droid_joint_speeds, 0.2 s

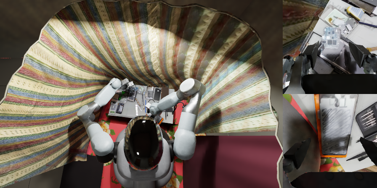R joints 39 72 -118 115 128 -25 32, 258 -123 60, -5 -6 -100, 79 -62 0, 92. L joints 9 -54 37 -70 -20 32 46, 558 90 68, 16 -47 -87, -95 -32 0, 59. Camera 65 4 1335, 32 0 -95, -2 -100 -1

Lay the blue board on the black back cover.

[0.00, 0.00, 0.00, 0.00, 0.00, 0.00, 0.00, 0.00, -0.17, -0.09, 0.19, 0.14, -0.03, -0.04, 0.07, 0.35]
